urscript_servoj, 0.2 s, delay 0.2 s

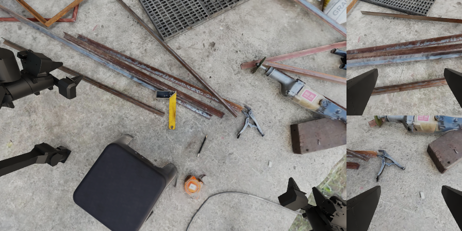R joints 6 72 75 -47 0 3, 351 -441 266, 71 7 -70, 6 -100 -4, 77. L joints -4 73 75 -44 0 4, 364 450 268, 74 -5 -67, -12 -99 -5, 86. Camera 299 7 768, 16 7 -99, 43 -90 1
servoj([0.0980, 1.2595, 1.3141, -0.8273, -0.0008, 0.0558]) # right
rq_move(25) # right
servoj([-0.0723, 1.2771, 1.3092, -0.7649, -0.0014, 0.0746]) # left
rq_move(0) # left

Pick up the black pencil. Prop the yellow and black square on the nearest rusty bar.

servoj([0.3915, 1.4677, 1.4385, -0.9510, 0.0257, 0.2788]) # right
rq_move(59) # right
servoj([-0.2468, 1.5296, 1.4564, -0.7702, 0.0369, 0.2642]) # left
rq_move(16) # left
